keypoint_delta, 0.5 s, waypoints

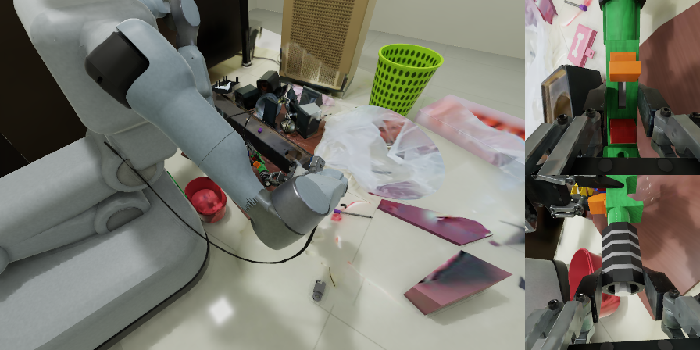R 16 738 648, -63 56 53, 68 73 3, 37. L -15 761 762, 72 66 -23, -70 65 -31, 26. Camera 893, 0 74 68, 100 0 0

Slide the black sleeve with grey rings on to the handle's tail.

R494504519527527504477472502 L500500499519482507482516491
